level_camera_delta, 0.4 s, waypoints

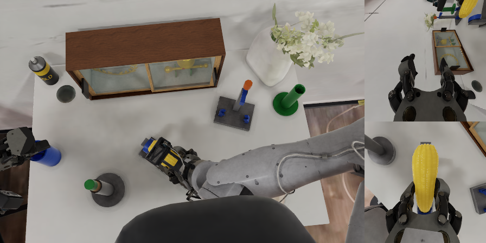R -29 873 139, -50 79 35, 56 -1 83, 48. L -328 675 152, 91 0 42, 0 100 0, 60. Camera 975, 0 96 28, 100 0 0

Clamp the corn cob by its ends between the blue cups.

R509513496490501487459 L500500500500500500501
